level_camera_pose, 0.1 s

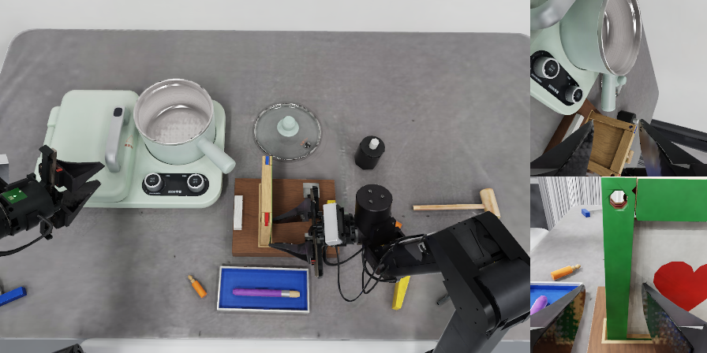R 38 763 252, -99 16 -1, -1 0 100, 43. L -254 607 292, 56 50 67, 31 -87 39, 32. Camera 849, 2 90 44, 100 -3 0
R510691313401516499499500600043 L437652323556550567531413539032

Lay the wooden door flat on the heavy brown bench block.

R509691314401516500500500600044
